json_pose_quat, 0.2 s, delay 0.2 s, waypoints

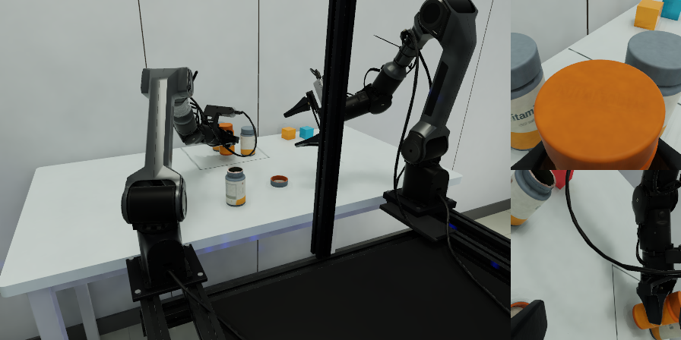R 253 -108 165, 42 82 -38, 66 1 75, 84. L 521 -10 67, 54 -72 -42, -79 -61 2, 51. Camera -546 377 446, 83 -39 -40, -42 -91 0
{"right": {"position": [0.253, -0.108, 0.165], "rotation": [0.042, -0.434, -0.709, -0.555], "gripper": 0.084}, "left": {"position": [0.521, -0.010, 0.067], "rotation": [0.245, 0.758, -0.369, 0.478], "gripper": 0.051}}

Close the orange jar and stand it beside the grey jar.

{"right": {"position": [0.252, -0.107, 0.138], "rotation": [0.102, -0.506, -0.685, -0.515]}, "left": {"position": [0.529, -0.020, 0.049], "rotation": [0.249, 0.752, -0.372, 0.483], "gripper": 0.045}}
